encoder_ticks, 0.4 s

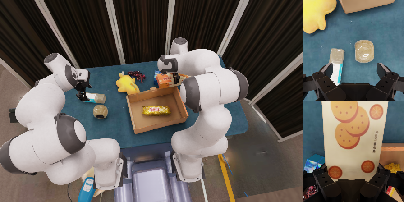R joints -6 3 10 -136 1 138 38, 497 -217 170, -2 2 -100, -99 -16 2, 78. L joints 1 -22 16 -149 -6 124 68, 381 328 245, -1 -20 -98, -100 6 0, 85. Camera -185 -22 1155, 46 -3 -88, -8 -100 -1
1976,2084,2158,505,2059,3616,2482,78,2063,1800,2227,352,1979,3462,2817,85

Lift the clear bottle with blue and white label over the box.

2066,1894,2243,318,2119,3627,2612,78,2073,2150,2319,587,1781,3436,3130,85
